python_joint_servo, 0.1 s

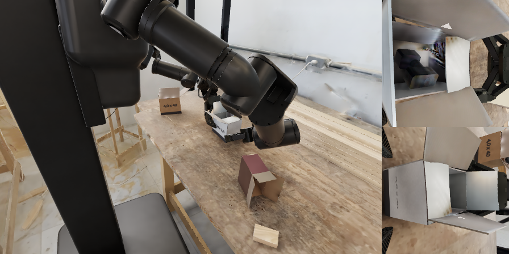R joints -55 -41 102 -62 -47 -26 41, 417 -80 36, 1 84 -54, 100 -2 0, 95. L joints -31 31 -53 -78 8 10 -53, 418 1 27, -1 -76 -65, -100 1 0, 78. Camera -114 -754 576, 37 78 -51, 90 -43 0
right.servo_j([-0.967, -0.710, 1.776, -1.076, -0.827, -0.448, 0.717])
right.gripper.move(0.095)
left.servo_j([-0.540, 0.546, -0.924, -1.368, 0.148, 0.169, -0.926])
left.gripper.move(0.078)

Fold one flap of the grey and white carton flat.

right.servo_j([-0.967, -0.663, 1.775, -1.077, -0.822, -0.418, 0.686])
left.gripper.move(0.071)
